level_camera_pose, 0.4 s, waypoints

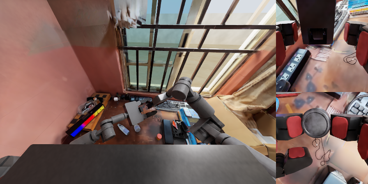R 166 646 497, -17 91 38, 91 -1 42, 16. L 138 624 469, 78 33 54, 36 47 -81, 106. Base. Head 0 43. Camera 796, 0 68 73, 100 0 0
R542661374483591538591499542016 L535656367578533554536547419106 B500500500 E500500

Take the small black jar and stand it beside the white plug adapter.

R542661374483591538591499542007 L537657369 E500499
